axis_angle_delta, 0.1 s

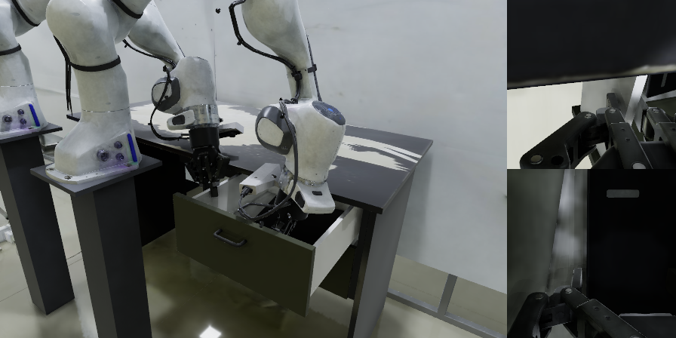R 86 -697 196, -7 24 -97, 98 17 -3, 81. L 106 -490 272, -24 -34 -91, 9 -94 33, 19. Camera -475 -1017 665, 76 52 -39, 57 -82 3

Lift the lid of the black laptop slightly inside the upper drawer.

right position: 0.1 -0.4 1.9; rotation: 0.40 0.91 -0.11 0.2; gripper: 8.1
left position: -0.3 0.1 0.1; rotation: 0.07 0.99 0.10 0.9; gripper: 0.0
